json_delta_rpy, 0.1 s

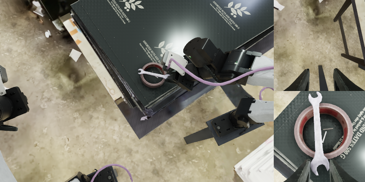R 228 -106 157, 39 47 -79, 75 -66 -2, 23. L 286 348 285, 43 -4 -90, -2 -100 4, 30. Camera 25 106 814, 29 -12 -95, -39 -92 0

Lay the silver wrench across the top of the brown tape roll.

{"right": {"position": {"x": 0.0, "y": 0.3, "z": 0.1}, "rotation": {"roll": -0.2, "pitch": -0.2, "yaw": 0.1}, "grip": 0.20}, "left": {"position": {"x": 0.0, "y": 0.7, "z": 0.2}, "grip": 0.32}}
